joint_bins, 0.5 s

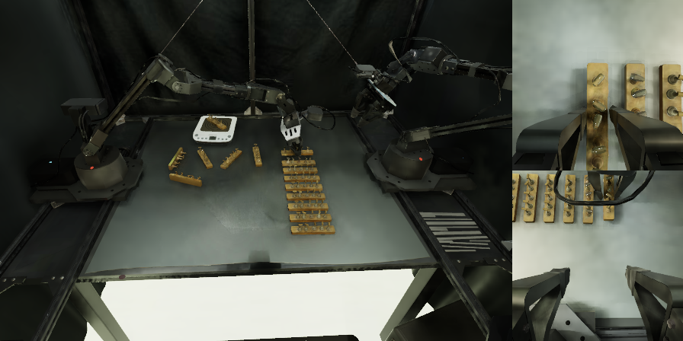R joints -73 -52 60 33 73 -79, 95 -322 161, 1 57 -82, 100 -1 1, 54. L joints 12 48 -33 -8 54 19, 122 -148 25, -2 -40 -92, -100 2 2, 22. Camera -696 24 588, 79 -3 -62, -4 -100 -1

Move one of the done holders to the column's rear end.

128 128 128 128 128 128 255 129 129 128 127 127 129 0
